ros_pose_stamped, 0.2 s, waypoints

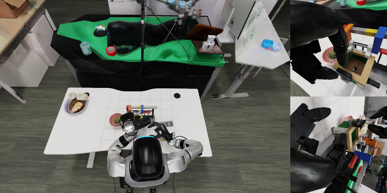R 250 -42 150, -6 99 -16, 95 10 28, 45, tips -9 60 129, -2 115 127, -44 50 62. L 287 57 202, -3 -24 -97, -100 5 2, 19, tips -14 -74 125, -13 -102 124, -52 -47 58. Camera -146 11 1138, 57 -3 -82, -7 -100 -1
right_pose: {position: {x: 0.2497, y: -0.0418, z: 0.1500}, orientation: {x: -0.437, y: -0.624, z: -0.509, w: 0.401}}
right_gripper: {position: 0.0451}
right_thumb: {thumb_x: -0.0093, thumb_y: 0.0596, thumb_z: 0.1290}
right_index: {index_x: -0.0019, index_y: 0.1146, index_z: 0.1270}
right_middle: {middle_x: -0.0437, middle_y: 0.0504, middle_z: 0.0620}
left_pose: {position: {x: 0.2872, y: 0.0567, z: 0.2020}, orientation: {x: 0.684, y: -0.719, z: 0.075, w: 0.093}}
left_gripper: {position: 0.0186}
left_thumb: {thumb_x: -0.0142, thumb_y: -0.0739, thumb_z: 0.1249}
left_index: {index_x: -0.0126, index_y: -0.1017, index_z: 0.1239}
left_middle: {middle_x: -0.0516, middle_y: -0.0473, middle_z: 0.0584}

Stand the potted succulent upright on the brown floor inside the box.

right_pose: {position: {x: 0.2498, y: -0.0417, z: 0.1504}, orientation: {x: -0.435, y: -0.623, z: -0.509, w: 0.403}}
right_gripper: {position: 0.0513}
right_thumb: {thumb_x: -0.0092, thumb_y: 0.0607, thumb_z: 0.1289}
right_index: {index_x: -0.0016, index_y: 0.1136, index_z: 0.1269}
left_pose: {position: {x: 0.2799, y: 0.0832, z: 0.2074}, orientation: {x: 0.653, y: -0.754, z: 0.058, w: 0.052}}
left_gripper: {position: 0.0613}
left_thumb: {thumb_x: -0.0156, thumb_y: -0.0623, thumb_z: 0.1270}
left_index: {index_x: -0.0156, index_y: -0.1114, index_z: 0.1258}
